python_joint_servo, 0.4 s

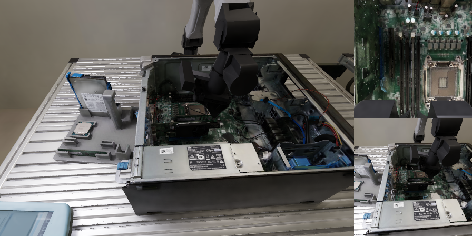R joints 31 120 95 -67 16 95, 340 204 61, 12 -24 -96, -89 -45 0, 10. Camera 747 245 451, -64 -26 -73, -39 92 2
arm.servo_j([0.550, 2.097, 1.662, -1.162, 0.273, 1.651])
arm.gripper.move(0.010)

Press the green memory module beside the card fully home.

arm.servo_j([0.552, 2.112, 1.720, -1.221, 0.280, 1.654])
arm.gripper.move(0.012)
